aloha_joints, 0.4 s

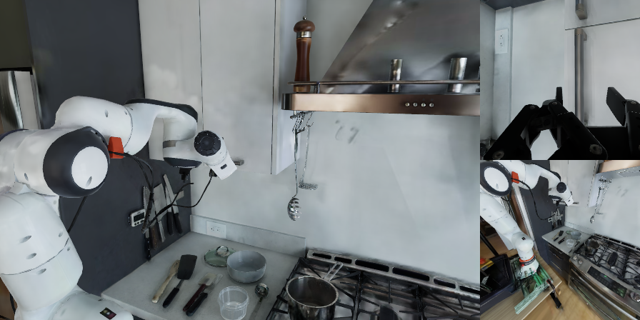R joints 8 -17 -1 -125 82 159 9, 645 96 559, 81 47 -35, 38 3 92, 56. Camera -279 -543 823, 84 49 -23, 51 -86 0
[0.137, -0.293, -0.013, -2.174, 1.427, 2.776, 0.160, 0.63]

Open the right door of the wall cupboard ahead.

[0.141, -0.280, -0.008, -2.159, 1.441, 2.793, 0.154, 0.63]
